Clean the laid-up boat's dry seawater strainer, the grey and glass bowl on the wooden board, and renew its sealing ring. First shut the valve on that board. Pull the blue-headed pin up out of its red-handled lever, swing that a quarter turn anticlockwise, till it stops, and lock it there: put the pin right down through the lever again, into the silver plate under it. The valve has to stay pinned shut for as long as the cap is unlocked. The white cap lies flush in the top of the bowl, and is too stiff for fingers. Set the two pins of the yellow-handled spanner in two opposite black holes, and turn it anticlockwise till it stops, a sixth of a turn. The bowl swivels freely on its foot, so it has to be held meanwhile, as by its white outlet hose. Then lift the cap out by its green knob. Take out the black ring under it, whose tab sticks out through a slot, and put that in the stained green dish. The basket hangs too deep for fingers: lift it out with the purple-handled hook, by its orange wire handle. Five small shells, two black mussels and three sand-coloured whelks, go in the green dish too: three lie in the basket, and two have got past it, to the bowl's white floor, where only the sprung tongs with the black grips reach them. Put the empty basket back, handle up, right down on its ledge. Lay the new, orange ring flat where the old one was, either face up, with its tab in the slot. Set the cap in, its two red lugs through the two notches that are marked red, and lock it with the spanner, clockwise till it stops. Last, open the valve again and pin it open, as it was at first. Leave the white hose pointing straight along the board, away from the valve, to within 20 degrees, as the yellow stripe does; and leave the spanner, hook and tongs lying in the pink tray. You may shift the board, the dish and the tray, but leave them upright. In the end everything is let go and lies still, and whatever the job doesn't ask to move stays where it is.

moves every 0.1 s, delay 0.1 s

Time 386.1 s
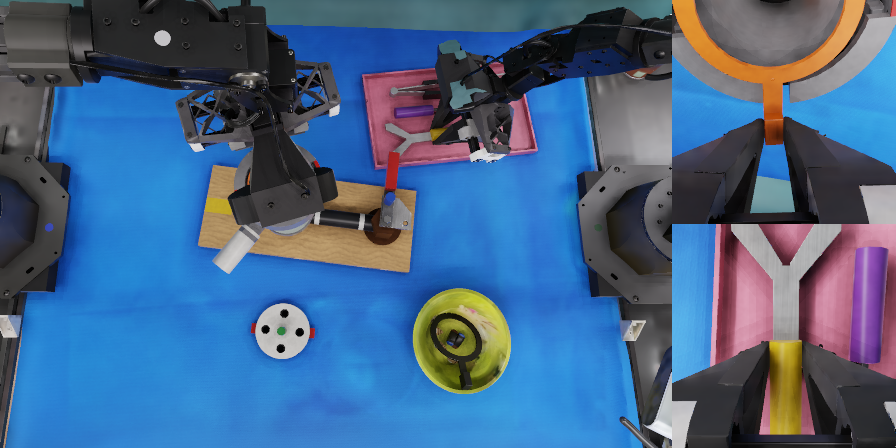C578 R545665320452587491483501598016 L485625304496599515404500471008

L496509500497499501493
L495509500498499503493
L495509500499500503493
L494509500499500503493
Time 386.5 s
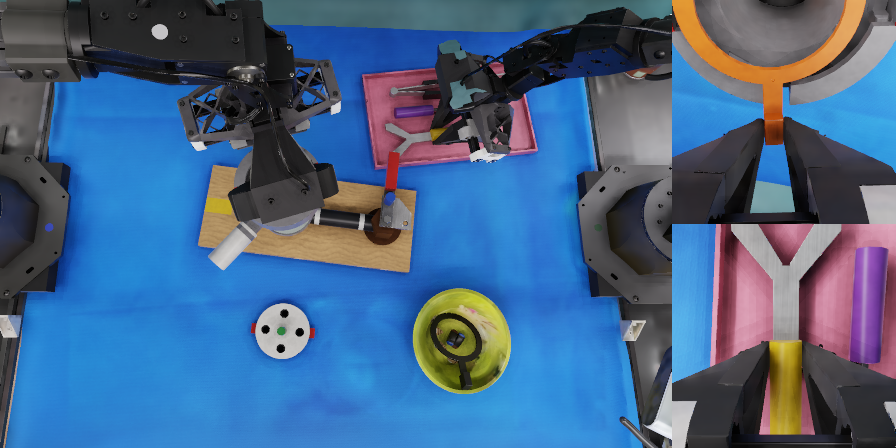C578 R545665320452587491483501598016 L486625304498599513404502471008

L494509500499500503493
L494509499499500503493
L495508500
L495508501499500503493
L495508500
L495508501499500503493
L495508500
L495509500499499503493
L495508500
L495508501499499503493
L495508500
L495508501
L495508500
L495508501499500503493
L495508500
L497504500499499502493
L499500500499500501493
L498497499500500501493
L498495499501501502493
L500493499503503502493
L502492500505504502493
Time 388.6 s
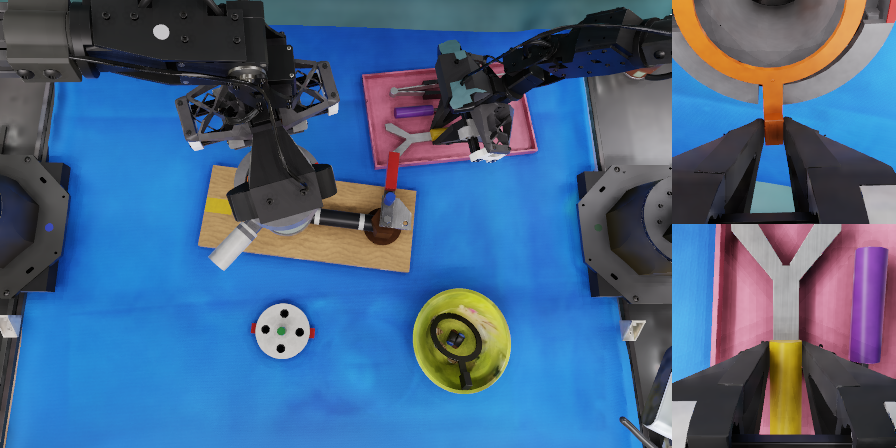C578 R545665320452587491483501598016 L485625304495599513404499471008

L503493499506506501493
L504493498506506501493
L503495499504504500493
L502497499502502500493
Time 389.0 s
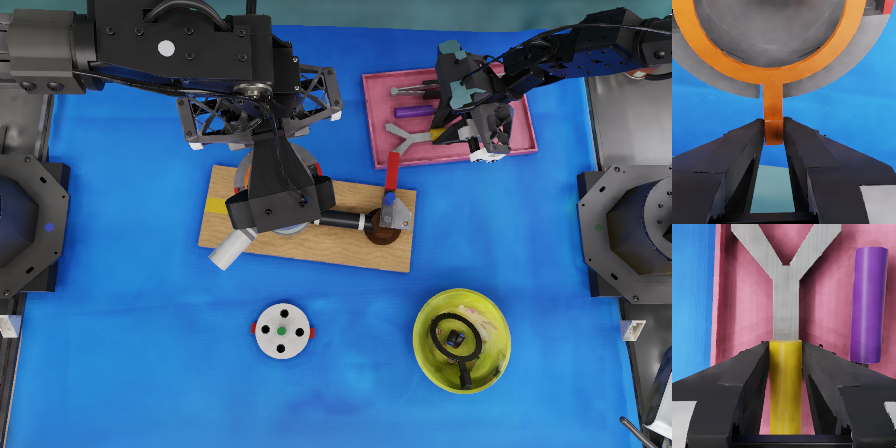C578 R545665320452587491483501598016 L485623304493598519403498476008

L501497500
L501497500
L501497500
L502496499
L501498499
L501498500
L500498500
